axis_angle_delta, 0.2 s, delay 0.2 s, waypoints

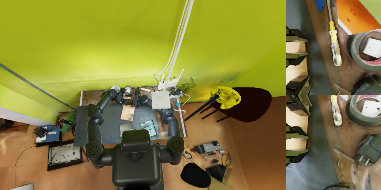R 466 32 25, 4 16 -99, -21 -96 -17, 27. L 487 133 25, -3 -15 -99, -20 -97 16, 27. Camera 13 -34 1352, 40 -2 -92, -5 -100 1

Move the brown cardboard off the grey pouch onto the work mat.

right position: 0.1 0.2 -0.5; rotation: 0.63 -0.12 0.77 0.8; gripper: 2.6
left position: 0.0 -0.5 -0.6; rotation: -0.95 0.23 0.21 0.7; gripper: 2.6
